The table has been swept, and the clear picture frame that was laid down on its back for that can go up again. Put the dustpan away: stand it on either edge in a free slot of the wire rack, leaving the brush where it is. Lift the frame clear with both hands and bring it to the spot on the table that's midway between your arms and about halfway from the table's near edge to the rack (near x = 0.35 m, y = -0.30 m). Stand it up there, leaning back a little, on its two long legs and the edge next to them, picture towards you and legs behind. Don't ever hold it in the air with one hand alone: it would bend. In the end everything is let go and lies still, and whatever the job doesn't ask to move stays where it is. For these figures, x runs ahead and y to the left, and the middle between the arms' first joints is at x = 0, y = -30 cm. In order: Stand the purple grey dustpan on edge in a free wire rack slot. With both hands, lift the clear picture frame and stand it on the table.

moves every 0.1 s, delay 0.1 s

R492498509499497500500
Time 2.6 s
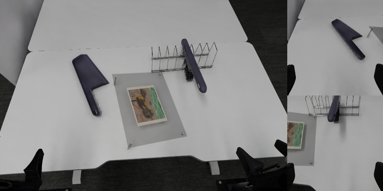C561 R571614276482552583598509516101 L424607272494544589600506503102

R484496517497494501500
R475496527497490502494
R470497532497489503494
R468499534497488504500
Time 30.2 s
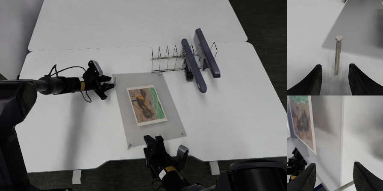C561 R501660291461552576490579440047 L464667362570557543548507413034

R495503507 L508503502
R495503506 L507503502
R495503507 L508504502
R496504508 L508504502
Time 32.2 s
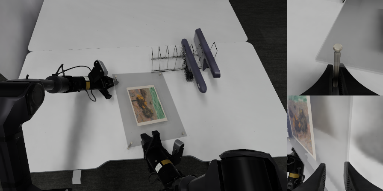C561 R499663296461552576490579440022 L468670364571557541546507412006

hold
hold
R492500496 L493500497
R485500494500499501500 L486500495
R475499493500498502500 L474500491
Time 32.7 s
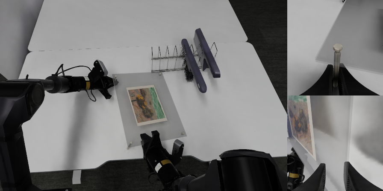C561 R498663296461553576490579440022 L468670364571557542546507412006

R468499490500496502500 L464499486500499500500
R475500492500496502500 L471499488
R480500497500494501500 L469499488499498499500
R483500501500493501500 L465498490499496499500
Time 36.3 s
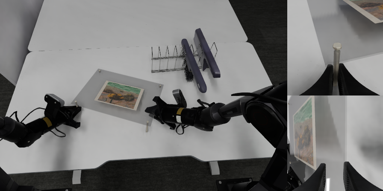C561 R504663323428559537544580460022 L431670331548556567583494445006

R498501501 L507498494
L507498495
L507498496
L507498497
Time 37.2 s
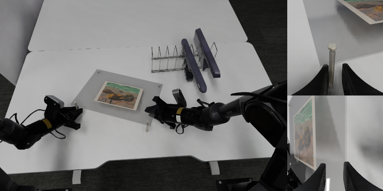C561 R504663323428558537545580461022 L432669329550555567583492444024

L493502504
L489498499500498502500
L485494494500498502500
L482486489497496499500
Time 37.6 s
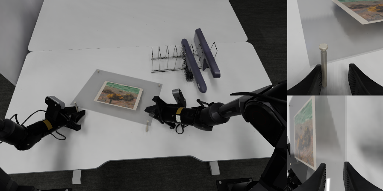C561 R504663324428558538544581461022 L433669328551555566582491444033

L480480486494495496500
L483483490490493492500
L484488494488492490500
L485492499486491489505
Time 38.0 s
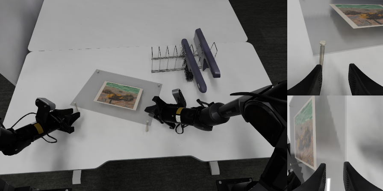C561 R504663324428558538544581461021 L431662322555554564582479447033

L484493504486490489505
L483493509486489489500
L483494512486489489500
L484494513487489490500
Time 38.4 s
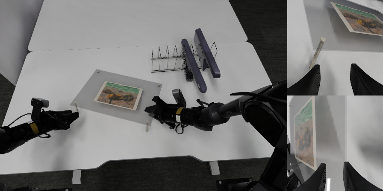C561 R504663324428558538544581461021 L431660320560554559580459457038

L485494514487489490500
L486494516488489489505
L486493518488489489505
L488494519488489488505
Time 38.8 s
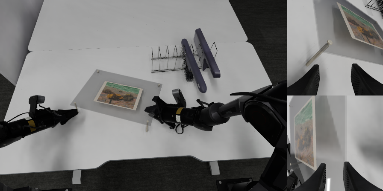C561 R504663324428558538544581461021 L430659322563554555575439474040

L490496520488489488500
L492498522488489489500
L493499523490490490500
L494500522492492492500
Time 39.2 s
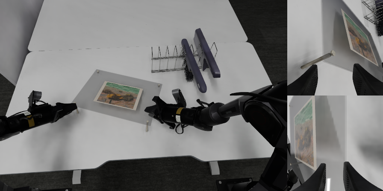C561 R504663324428558538544581461021 L430657326567552553564424493045

L494501520496494496500
L494501518498495499500
L495501518500496501500
L494501519501496501500
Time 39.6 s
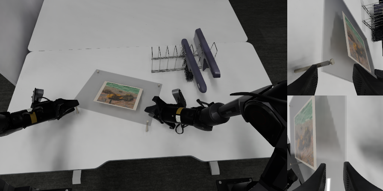C561 R504663324428558538544581461021 L432657328569550552558418502045

L493501520501495501500
L491501518501495502500
L491501516502496503500
L491501514502497503500
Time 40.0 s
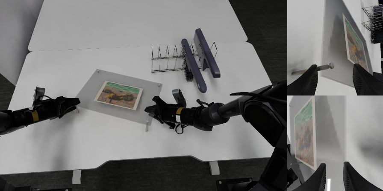C561 R504663324428558538544581460021 L432657330570550552556417504045

L491501513502497503500
L491501513502497503500
L491501513503497503500
L492500511502498503500
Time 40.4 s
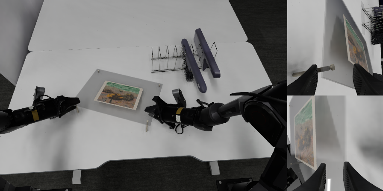C561 R504663324428558538544581460021 L432658331569550552556418504045

L494500507502498503500
L495501503
L497501501
hold
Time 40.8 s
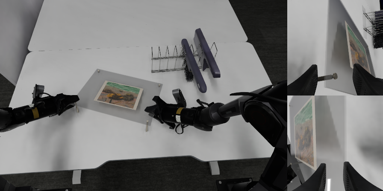C561 R504663324428558538544581460021 L431658334567550554558419504045

hold
hold
L503502507
L507505515
L510507520501499500500
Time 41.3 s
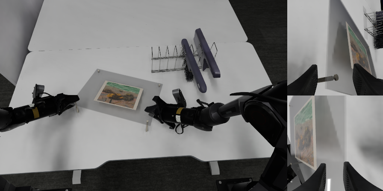C561 R504663324428558538544581460021 L431658335567551555559419503045

L511508519
L510508516
L508507514
L507506511
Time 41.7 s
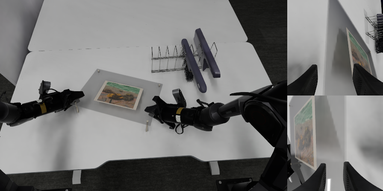C561 R504663324428558538544581460021 L434661340566550556559419503045

L505505509
L505505508
L505505507
L506505507
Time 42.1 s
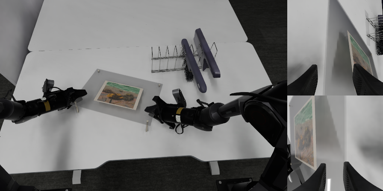C561 R504663324428558538544581460021 L435662343566551556559419504045

L506505506
L504503504500500500495
L502502503500500500495
L501501502500500500491
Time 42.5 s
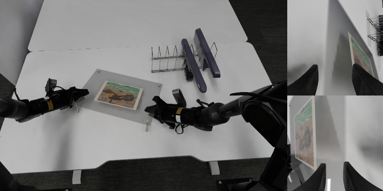C561 R504663324428558538544581460021 L437663344566551556559419504042

L501501502500500500491
L501501501500500500491
L501501501500500500491
L501501501500500500491
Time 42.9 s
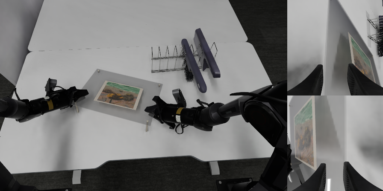C561 R504663324428558538544581460021 L437663345566551556559419504029

L501501501500500500491
L501501500500500500491
L501500500500500500491
L501500500500501500495
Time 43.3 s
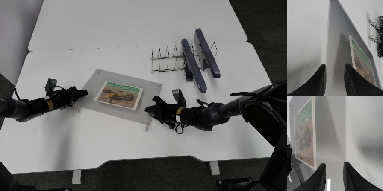C561 R504663324428558538544581460021 L437663345565551556559419505023

L501501500501501500495
L501500500501501501495
L501500500501501501505
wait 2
R497491500502499499500 L507491495
R495481500503499499500 L512481491502502500500
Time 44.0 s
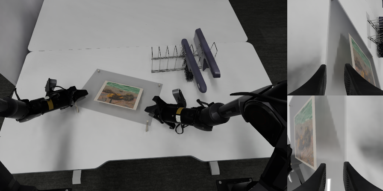C561 R504663324428558538544581460021 L437663345565551556558419505022

R499466498509498497500 L524467480503504498500
R501453497514497498500 L535453471505506497500
R510443496521495498500 L543443466508510496500
R517438496525493499505 L549439462511514494500
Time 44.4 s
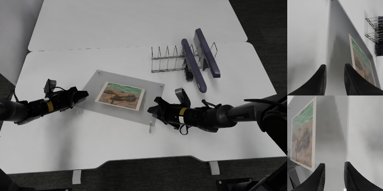C561 R508657321432561540550579464024 L440657340563552557559420507022

R522441496529490499500 L554444458512518494500
R525445496531487498500 L556450454512521495500
R523451496532485499500 L555457455514524497500
R520454495532483500500 L554461456515525499500
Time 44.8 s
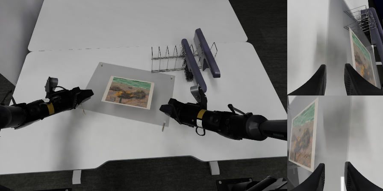C561 R519645317432555548555582483024 L450643332568546557558418497023

R515459495532481499500 L551468459517526501500
R511463494532480499500 L548472461518527503500
R505468493532477498505 L543478465520527504500
R501471493532476498500 L540483467521527506500
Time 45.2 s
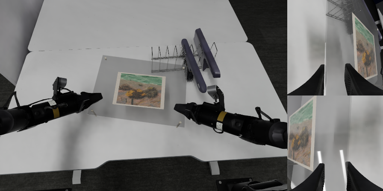C561 R530640316429548552559580507025 L460637326575543550559422479023

R494475494531475497500 L534489470522527507500
R490478494530474497500 L530493472522526508505
R485480496530475496500 L525497475522526509500
R482479499530476496500 L523501478522525510500
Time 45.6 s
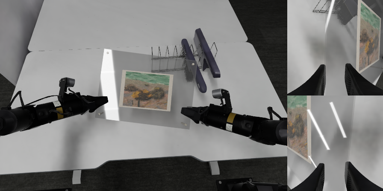C561 R535643314426547547564569533025 L465636323578543546562435455024

R478479503530477496500 L519504481521523510500
R475479506530478496500 L515507483521521511505
R471480507529480495500 L511510485521520512500
R468481508529482495500 L508511487522519512500
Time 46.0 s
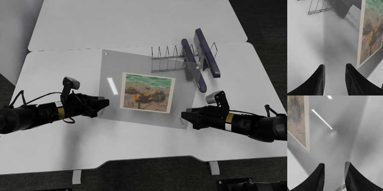C561 R536648314426551543566549556025 L465639323578545544562456435026

R466479510527485498500 L506511488519516511505
R465475511524487502500 L506510488516513509500
R465471512522489505500 L506509488513511507500
R466467512519491508500 L507508487509509504500
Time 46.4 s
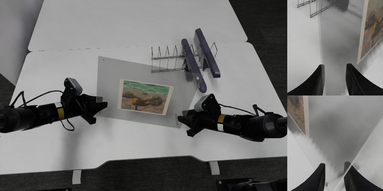C561 R534655314431559542566527570023 L463642324576548545559480422027

R466465512518492511500 L508508487506507503500
R467465512517493512500 L508507487504506501505
R466466512516493513505 L508506488503506501500
R466466511516493513500 L508506489503506500500
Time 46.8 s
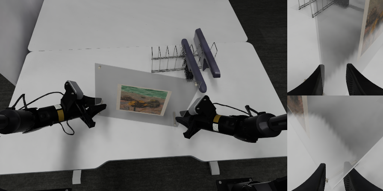C561 R533657315433561543564518574022 L461645323574548547557491419027

R467464510515493514500 L510504488501505499500
R469461510514494515500 L511501488499504498500
R470460510513494516500 L513498488498504496500
R470460509512495516500 L513498488498504496500
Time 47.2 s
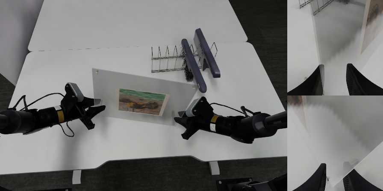C561 R532659315434561544563514576021 L460647324573549547556496417028

R470460509512495516500 L513498488498504496500
R471460509511495516500 L513497488497504496500
R471460509511495517500 L513497487497504496500
R471460509511495517500 L513497487497504495500
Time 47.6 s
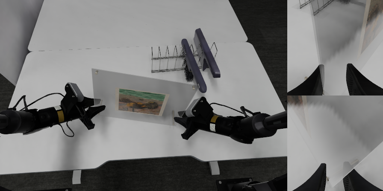C561 R532659315434561544563513576021 L460647324573549548556497417028

R471460509511495517500 L513497487497504496500
R475463508510495513500 L511501488496502495500
R478466508508495510500 L509504488496501494500
R482470507507495507500 L507509489495500493500
R485474507506495505500 L505511490495499493500
R487480508505496503500 L503512492495498493500
R489484509504497503505 L502511494496497493500
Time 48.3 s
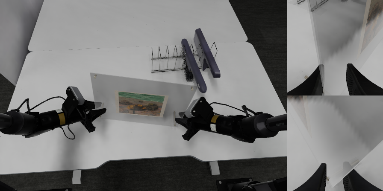C561 R532659314436564542562511578020 L460650322574549547556494417028

R489484509503499504500 L502507496496498493500
R491487509502500504500 L501506497496498494500
R492490509502501504500 L501505497496497495500
R494492508501501504500 L501504498497497495500
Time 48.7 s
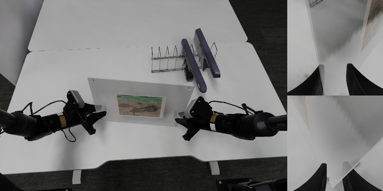C561 R532659314437567540559507581019 L460655321575548546556491418028

R495494508500502503500 L500505498497496495500
R496496508500503502500 L500504498496496495500
R496498508500503503500 L500504498496497495500
R496501508499504504500 L501504498497497496500
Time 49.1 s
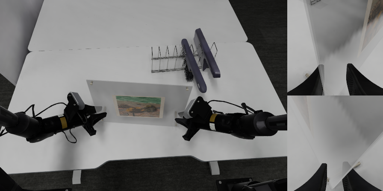C561 R532659314438567540557505582019 L460657321575547547557490419028

R496501507499504504500 L501503498497497496500
R496500507499504504500 L501503498496497496500
R496500506498504504500 L501503497495497497500
R497500505497504504500 L501503497494497497500
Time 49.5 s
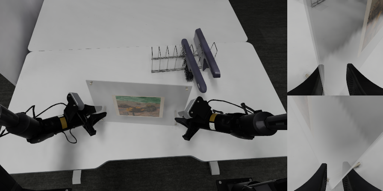C561 R532659315437567540557503582019 L460658322575545548557491418028

R497500505497504504500 L501503497494497497500
R497500505497505504500 L501503497494497497500
R497500505497505504500 L501503497494497497500
R497500505497504504500 L501503497494497497500
R496500505497504504514 L501503497494497497514
R497500505497505504512 L501503497494497497500
R497497507498505504506 L500503497495498497496
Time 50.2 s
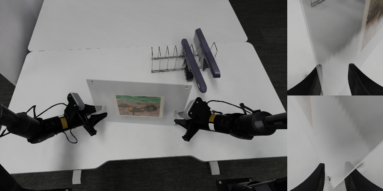C561 R532661314438568539556504583028 L460658322576545548557490419036

R499493510500505505500 L498501498497498498491
R499493509500505504500 L498499498498499498495
R499493509501504504500 L499499498
R499494507501503503500 L500499498
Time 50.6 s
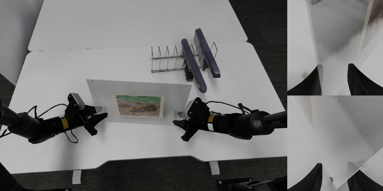C561 R531661314437568539558507581031 L460659321575545548559486420031

R500496504 L500499498
R500498502501500501516 L501499498500500500515
R500499501500500500516 L501499499500500500515
R500499500500500500507 L501499500501500500508
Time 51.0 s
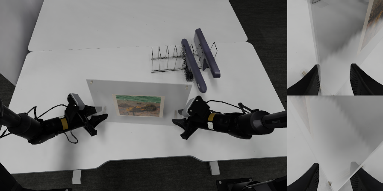C561 R531660315436566540559508580039 L460659321575545548559485421037

R500500500 L500498501
L500498501
hold
R504497497 L495496498
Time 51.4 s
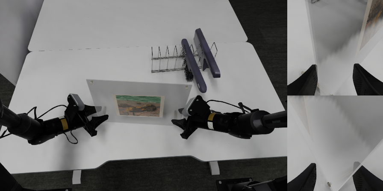C561 R531659316436566541559508580046 L460659321576545547559485421045

R508493494 L490494495
R514486489 L482489489
R518483483 L477485485
R518478474 L477477477
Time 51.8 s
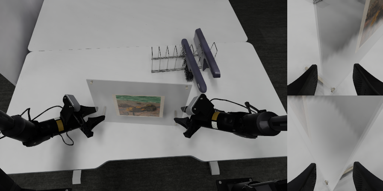C561 R534655316436564542560507580046 L456657319575545548560486421045

R515473468 L480470472
R511476469498499498500 L486471472
R508482472497499498500 L491475476
R505492481497500498500 L496485485
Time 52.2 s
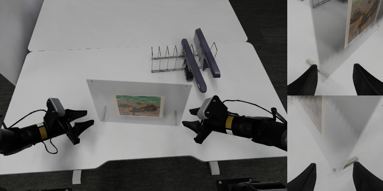C561 R538645308436564542559506581046 L450648310575545548559486420045

R502499489 L498492493
R501503493 L499497498
R500503495
R500503495
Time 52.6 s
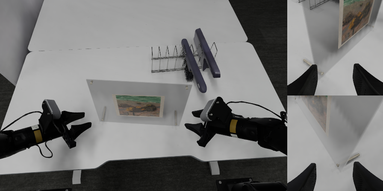C561 R539643306436565541559507580046 L449645308576545548558486420045

R500503495
R501503497
R501502498
hold
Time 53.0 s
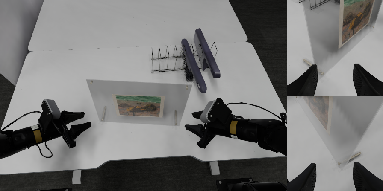C561 R539644305437566541559507580046 L449645308576545548559486420045

hold
hold
hold
hold
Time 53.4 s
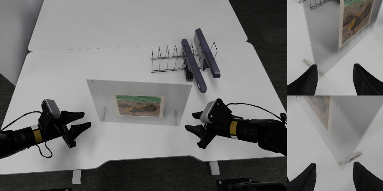C561 R539644304437566540559508580046 L449644308576545548559486420045

hold
hold
hold
hold
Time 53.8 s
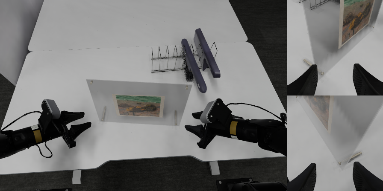C561 R539644304437566540559507580046 L449644308576545548559486420045

hold
hold
hold
hold
